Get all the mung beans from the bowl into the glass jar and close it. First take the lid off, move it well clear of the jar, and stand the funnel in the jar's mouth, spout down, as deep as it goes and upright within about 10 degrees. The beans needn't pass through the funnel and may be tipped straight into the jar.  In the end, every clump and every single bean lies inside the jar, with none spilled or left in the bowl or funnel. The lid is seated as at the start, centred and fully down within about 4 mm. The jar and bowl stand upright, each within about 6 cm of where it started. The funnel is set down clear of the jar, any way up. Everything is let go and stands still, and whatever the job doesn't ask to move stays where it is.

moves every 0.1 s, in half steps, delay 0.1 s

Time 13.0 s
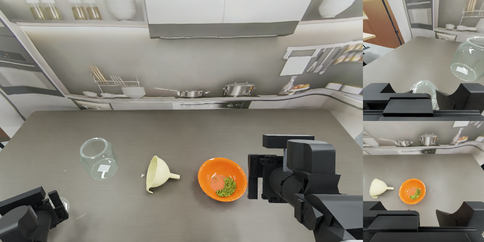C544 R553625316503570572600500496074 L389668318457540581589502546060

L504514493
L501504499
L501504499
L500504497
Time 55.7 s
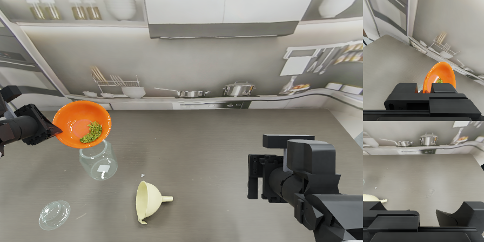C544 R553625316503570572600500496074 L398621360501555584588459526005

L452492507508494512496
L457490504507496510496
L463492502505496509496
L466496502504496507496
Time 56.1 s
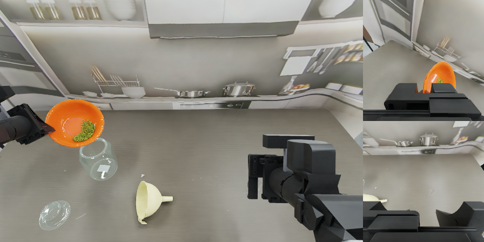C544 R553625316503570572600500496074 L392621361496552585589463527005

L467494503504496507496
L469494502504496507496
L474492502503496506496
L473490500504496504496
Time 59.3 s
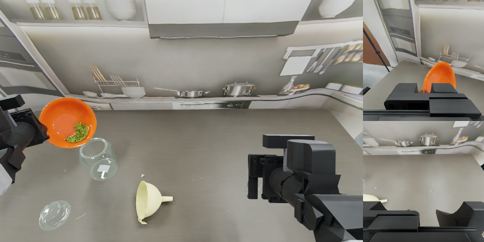C544 R553625316503570572600500496074 L387618361475529592596492528005

L525490474505498517496
L526492473507498516496
L528494474505498514496
L528496474504498513496
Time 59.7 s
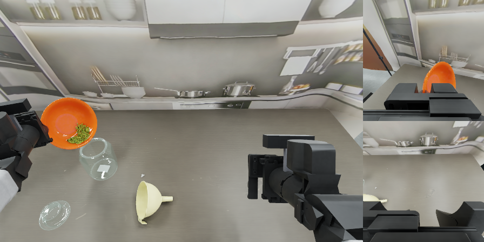C544 R553625316503570572600500496074 L389617360473523594596499528005

L525496474502498514496
L525494474505498514496
L524494475505498514496
L525494474504498513496
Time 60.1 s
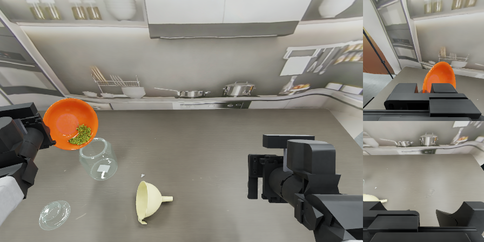C544 R553625316503570572600500496074 L391617359472517594596504528005

L525496474504498513496
L525494474504498513496
L525494474504498513496
L525494474504498513496
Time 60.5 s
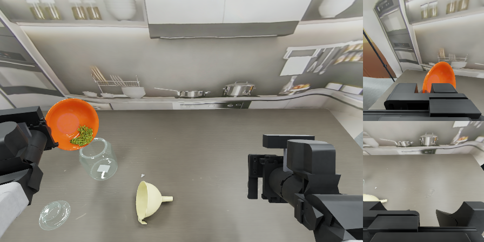C544 R553625316503570572600500496074 L392616358471512595595509528005

L525496474504498513496
L524496473504498513496
L524498473504498513496
L524498473504498513496
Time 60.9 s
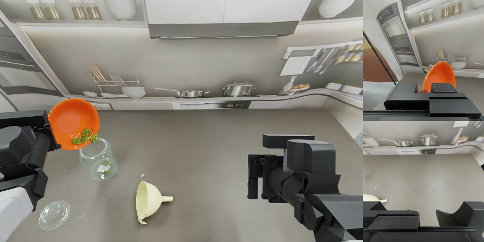C544 R553625316503570572600500496074 L394614357470507595595514529005

L525498474504498513496
L525500474504498513496
L524500473505498514496
L525500471505498514496
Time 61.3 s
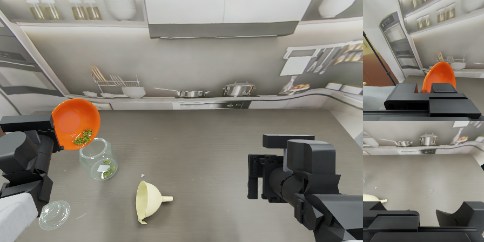C544 R553625316503570572600500496074 L396613356470501595594519529005

L525500471502496514496
L525502471502496514496
L525500471504498516496
L524502470504498516496
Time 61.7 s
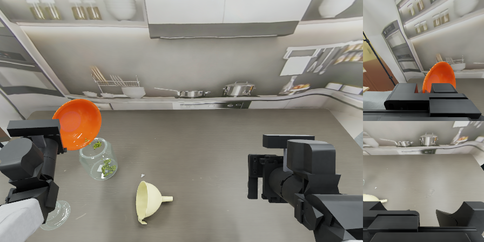C544 R553625316503570572600500496074 L399612355470494595592525530005

L525506468505496517496
L531506469506496519496
L531510469505496520496
L528512468504496519496
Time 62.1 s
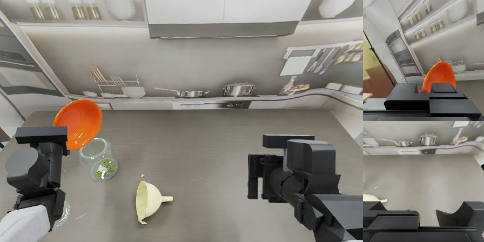C544 R553625316503570572600500496074 L402611353471485595589531532005

L524512470502496517496
L522514471501496516496
L522514471501496516496
L522516474499498514496
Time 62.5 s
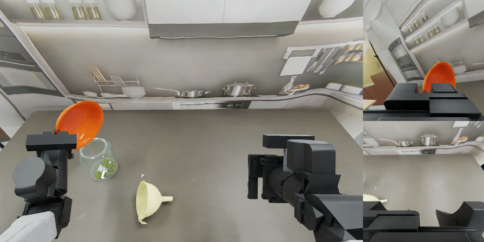C544 R553625316503570572600500496074 L404609351472477593586537535005

L519520477497498511496
L516522479497498508496
L513522482497498506496
L512524483494498503496
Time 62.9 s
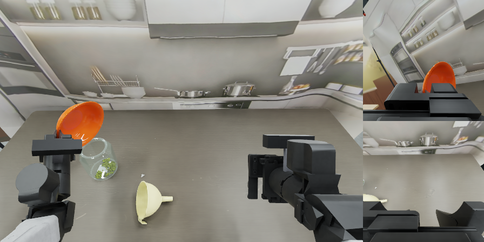C544 R553625316503570572600500496074 L406608350473473593584541536005

L510528485493498501496
L510528485492498500496
L510528488492498500496
L509518489
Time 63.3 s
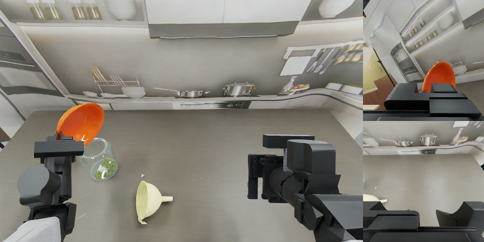C544 R553625316503570572600500496074 L407610349473474593583542536005

L503504492
L500496492
L500492494
L500492497
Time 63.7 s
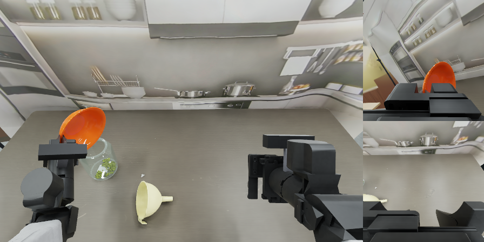C544 R553625316503570572600500496074 L407612348473476593583543535005

hold
hold
hold
hold
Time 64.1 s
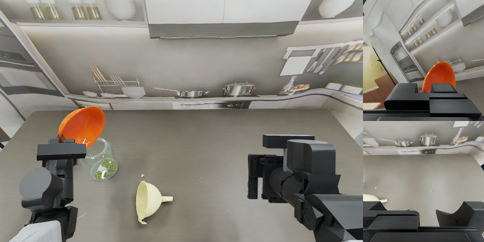C544 R553625316503570572600500496074 L407611348472475593583543536005

L501494499503500500496
L502488496
L503470489507500502496
L503454483513500502496
L516450479511502498496
L528458480507504493496
L550482486499508482496
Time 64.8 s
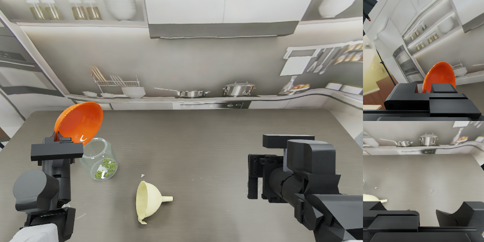C544 R553625316503570572600500496074 L409605345473471592583541538005

L564504492491510473496
L575522498486510464496
L576526500484510460496
L555508501493506466496
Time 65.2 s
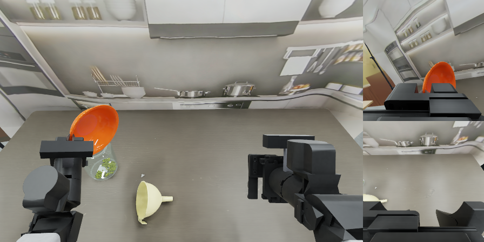C544 R553625316503570572600500496074 L419607344476481595588537529005

L552496503496504466496
L558490506494504464496
L555480509497504467496
L559474511500506465496
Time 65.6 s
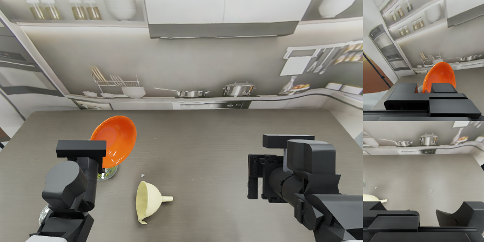C544 R553625316503570572600500496074 L432617343480502598595526519005

L562476511497504462496
L558474512498504466496
L565480514497506465496
L567488517493506463496
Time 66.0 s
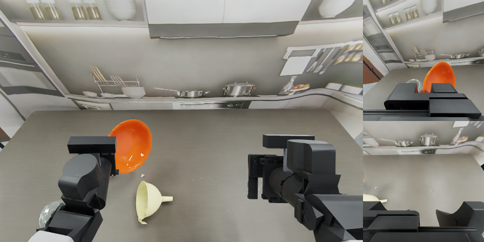C544 R553625316503570572600500496074 L441621342484513598598516513005

L562490516494504467496
L569498521491506464496
L574512524486506464496
L568516524486506467496
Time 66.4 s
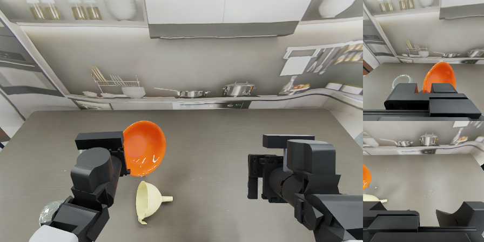C544 R553625316503570572600500496074 L451623341491525596600502509005

L576520523484508465496
L581522523483510464496
L578516523486510467496
L586520521483512467496
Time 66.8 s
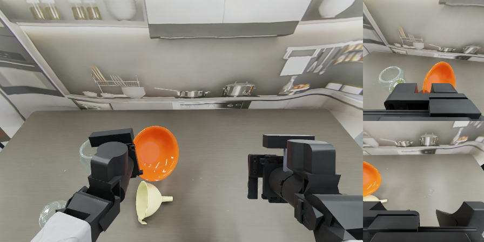C544 R553625316503570572600500496074 L459629341496536593599492507005

L590526520480512464496
L584522523483512467496
L587528520480512467496
L590530517476512465496
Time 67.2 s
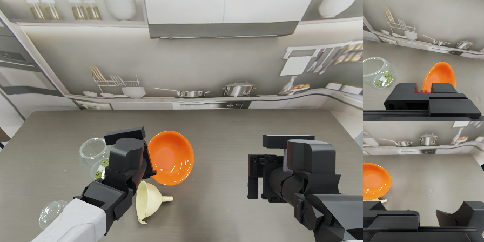C544 R553625316503570572600500496074 L472635341507548587598480503005

L586526519478512468496
L590530517477512467496
L593534515476512465496
L589532516476512468496
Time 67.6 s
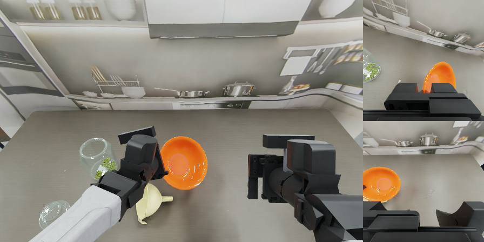C544 R553625316503570572600500496074 L481641341516557581596471502005

L590536512473512468496
L593538512471512466496
L590534512474512469496
L593540509471512469496
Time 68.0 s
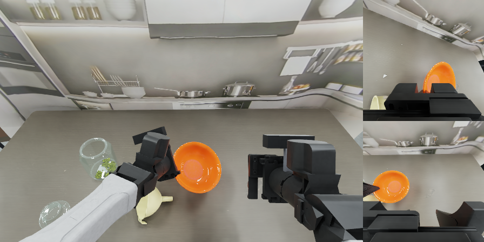C544 R553625316503570572600500496074 L492648341526565571592460502005

L595542508470514468496
L589540507471512469496
L582542503471512472496
L575542504474510475496
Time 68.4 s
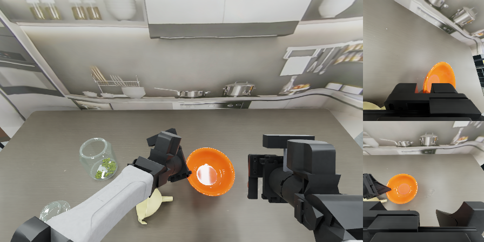C544 R553625316503570572600500496074 L504656341538571559587450504005

L565536505478508477496
L552536503482506481496
L539534504486506485496
L534530507489504485496
